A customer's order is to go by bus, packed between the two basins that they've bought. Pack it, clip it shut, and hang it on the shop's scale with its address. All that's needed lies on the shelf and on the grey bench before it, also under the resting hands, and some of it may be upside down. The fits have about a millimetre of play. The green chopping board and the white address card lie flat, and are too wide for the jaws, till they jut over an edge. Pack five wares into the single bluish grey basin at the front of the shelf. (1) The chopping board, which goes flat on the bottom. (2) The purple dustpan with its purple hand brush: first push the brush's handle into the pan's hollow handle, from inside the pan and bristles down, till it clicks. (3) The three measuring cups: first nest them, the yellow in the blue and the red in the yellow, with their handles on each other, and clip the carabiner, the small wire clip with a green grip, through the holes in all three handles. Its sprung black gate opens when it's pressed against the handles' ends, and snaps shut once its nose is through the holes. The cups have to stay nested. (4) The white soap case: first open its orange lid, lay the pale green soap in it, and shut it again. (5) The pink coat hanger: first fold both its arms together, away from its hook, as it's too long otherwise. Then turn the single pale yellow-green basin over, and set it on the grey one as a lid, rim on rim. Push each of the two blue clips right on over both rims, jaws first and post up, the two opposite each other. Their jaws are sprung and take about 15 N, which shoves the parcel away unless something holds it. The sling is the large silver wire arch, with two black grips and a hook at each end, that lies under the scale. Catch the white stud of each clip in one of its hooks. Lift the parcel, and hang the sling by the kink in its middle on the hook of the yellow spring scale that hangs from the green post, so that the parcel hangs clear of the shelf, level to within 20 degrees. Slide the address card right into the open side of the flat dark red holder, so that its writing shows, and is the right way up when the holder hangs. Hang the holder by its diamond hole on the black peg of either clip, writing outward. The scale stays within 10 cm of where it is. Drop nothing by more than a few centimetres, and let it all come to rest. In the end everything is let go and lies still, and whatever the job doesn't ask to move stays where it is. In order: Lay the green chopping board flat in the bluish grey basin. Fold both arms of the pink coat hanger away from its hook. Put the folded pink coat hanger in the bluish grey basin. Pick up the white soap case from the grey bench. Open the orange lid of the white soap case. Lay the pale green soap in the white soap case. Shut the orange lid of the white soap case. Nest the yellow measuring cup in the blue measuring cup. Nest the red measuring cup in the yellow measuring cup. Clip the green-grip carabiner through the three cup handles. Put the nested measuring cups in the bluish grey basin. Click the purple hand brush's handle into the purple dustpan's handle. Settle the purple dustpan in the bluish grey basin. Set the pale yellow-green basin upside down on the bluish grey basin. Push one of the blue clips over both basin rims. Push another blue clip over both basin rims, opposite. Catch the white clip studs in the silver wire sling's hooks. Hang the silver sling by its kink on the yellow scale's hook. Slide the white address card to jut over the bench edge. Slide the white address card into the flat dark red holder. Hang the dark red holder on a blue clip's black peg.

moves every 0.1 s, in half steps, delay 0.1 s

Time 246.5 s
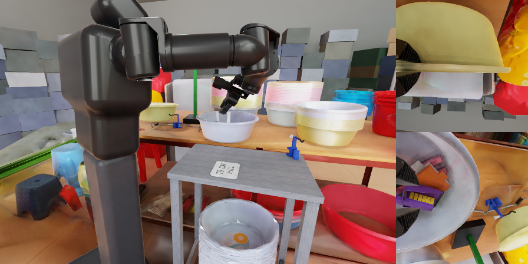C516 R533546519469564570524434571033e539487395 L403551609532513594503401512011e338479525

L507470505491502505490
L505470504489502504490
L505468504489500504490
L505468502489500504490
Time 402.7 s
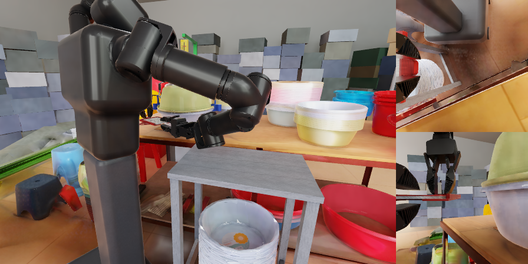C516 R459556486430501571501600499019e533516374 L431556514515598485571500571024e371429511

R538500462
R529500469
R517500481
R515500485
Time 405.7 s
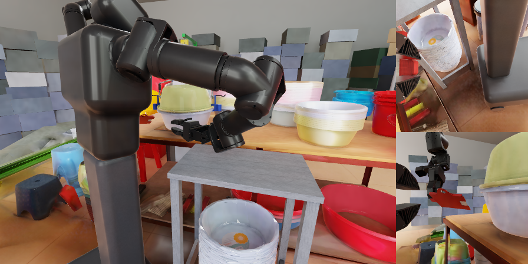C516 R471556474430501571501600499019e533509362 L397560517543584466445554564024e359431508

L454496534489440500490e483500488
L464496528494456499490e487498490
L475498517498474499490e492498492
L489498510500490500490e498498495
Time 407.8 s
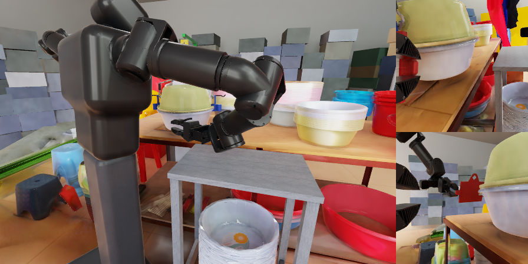C516 R471556474430501571501600499019e533509362 L400552552598522500478597508024e326469510

L552492551492494459490e511596535
L545492537493500471490e517568531
L530492522496502483490e513540519
L511498509e506514507
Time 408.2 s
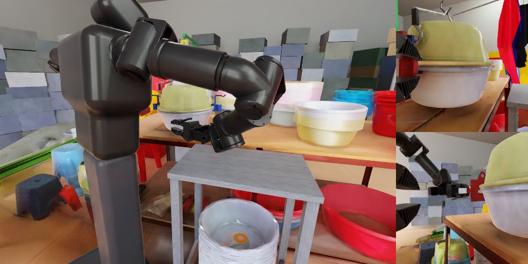C516 R471556474430501571501600499019e533509362 L409550560600499501500600503024e327485515

hold
hold
L502502496
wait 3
L513502495
L525504493501502498490
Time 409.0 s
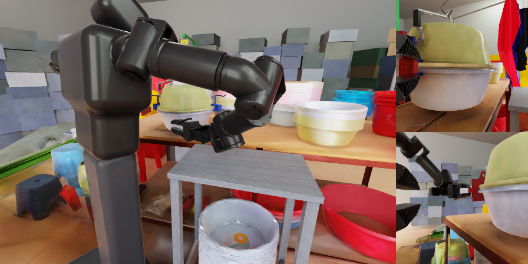C516 R471556474430501571501600499019e533509362 L410550560600499502501600503024e328486516

L522502494
L522504494
L526506496
L527510494
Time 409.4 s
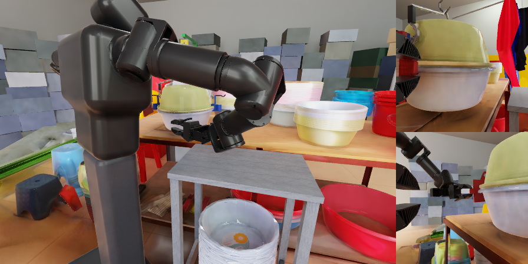C516 R471556474430501571501600499019e533509362 L414551559600499501501600503024e329487517

L521512496
L514514498
L510518498
L509520500502500501490
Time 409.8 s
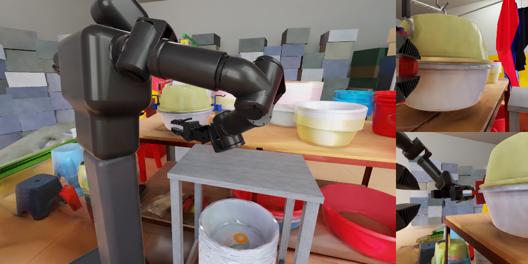C516 R471556474430501571501600499019e533509362 L418554559600498500502600504024e330489518

L508522501
L508522501504500500490
L508522501
L506524501504500500490
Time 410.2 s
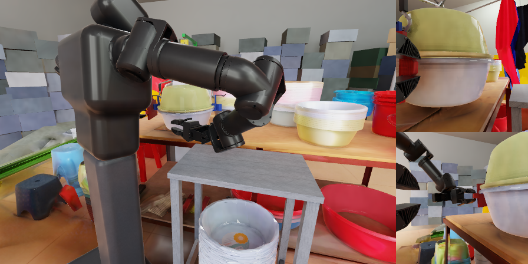C516 R471556474430501571501600499019e533509362 L420558559600498500502600506024e332492520

L505524502505500498490
L504516502503500499532
L500508500501500503532
L498504499499500502528
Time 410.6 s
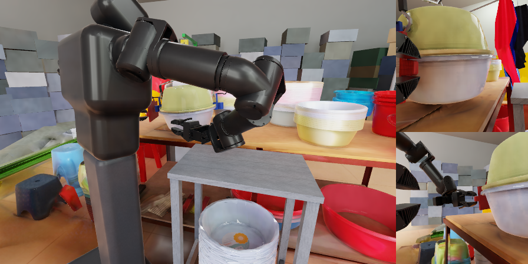C516 R471556474430501571501600499019e533509362 L421560559600497500503600509042e333494521

L498502499500500500512
hold
hold
hold
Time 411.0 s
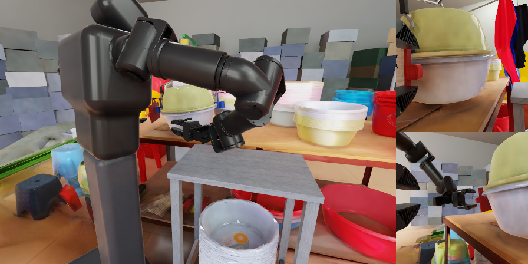C516 R471556474430501571501600499019e533509362 L421560559600496500504600509054e333494521

hold
L487504501
L474502499
L470504500
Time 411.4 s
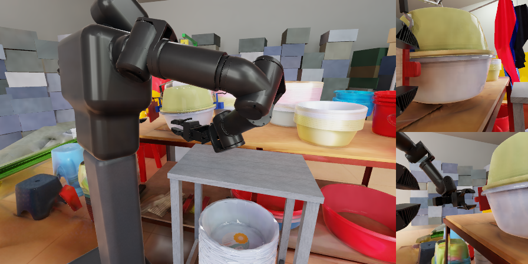C516 R471556474430501571501600499019e533509362 L419560559600496500504600509054e333494521

L470504500
L482502501
L482502501
L480500500
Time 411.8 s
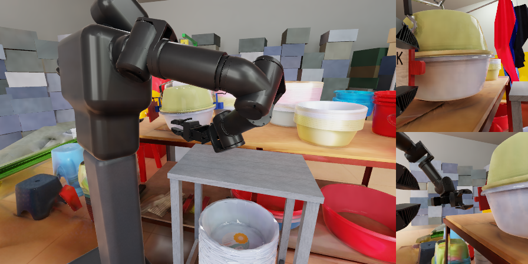C516 R471556474430501571501600499019e533509362 L415560559600496500504600509054e332493520

L478502499
L480502500
L480502500
L482502501
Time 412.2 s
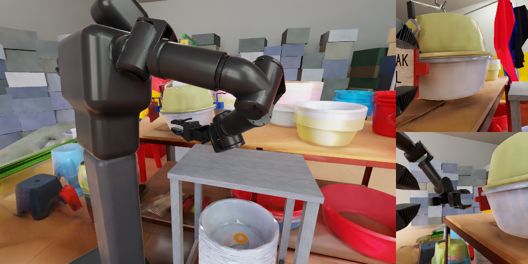C516 R471556474430501571501600499019e533509362 L411561559600496500504600509054e332493520

L487502501
L487502499
L487500499
L487502501
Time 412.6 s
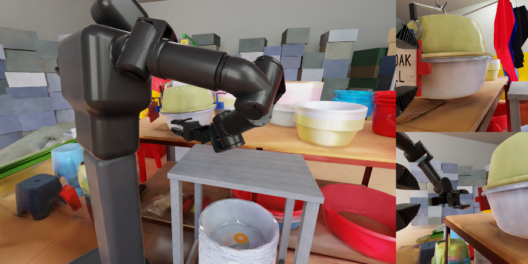C516 R471556474430501571501600499019e533509362 L409561559600496500504600509054e332493520

L487502501
L489502500
L491500500
L489500500
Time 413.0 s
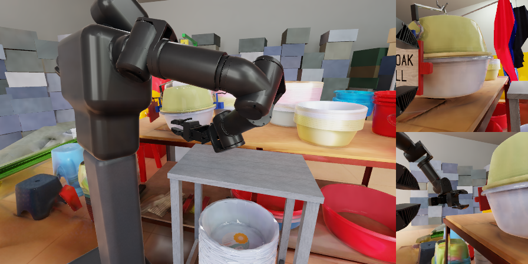C516 R471556474430501571501600499019e533509362 L407561559600496500504600509054e331492519

L489500500
L489502500
L489502500
L489502500
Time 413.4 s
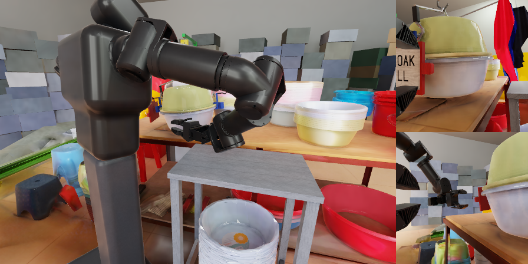C516 R471556474430501571501600499019e533509362 L405561559600496500504600509054e331492519

L491500500
L489500500
L489500500
L494502499
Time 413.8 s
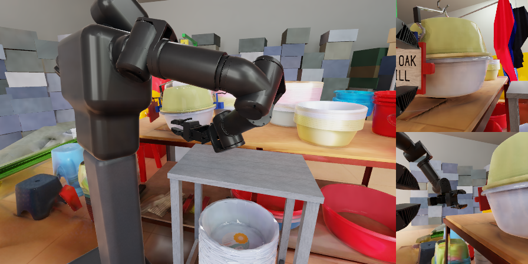C516 R471556474430501571501600499019e533509362 L404561559600496500504600509054e331492519

hold
hold
hold
hold
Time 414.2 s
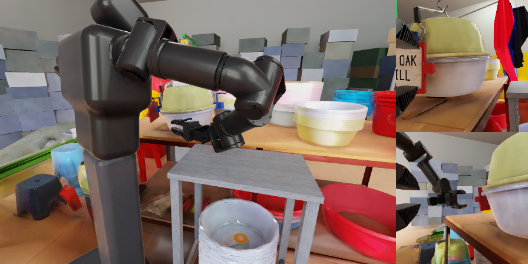C516 R471556474430501571501600499019e533509362 L403561559600497500503600509054e331492519

hold
hold
hold
hold
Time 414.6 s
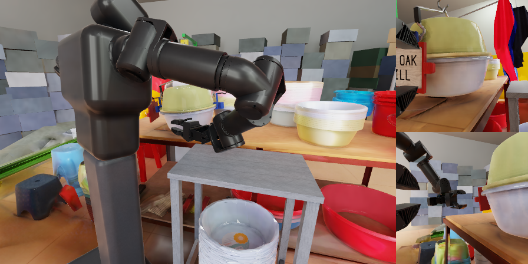C516 R471556474430501571501600499019e533509362 L403561559600497500503600509054e331492519

hold
hold
hold
hold
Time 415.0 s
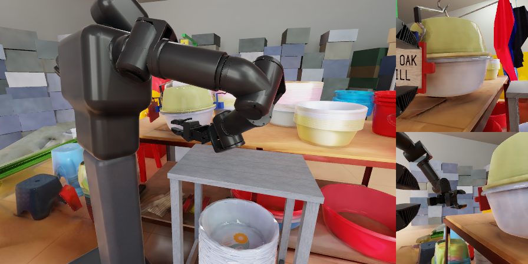C516 R471556474430501571501600499019e533509362 L403561559600497500503600509054e331492519

done
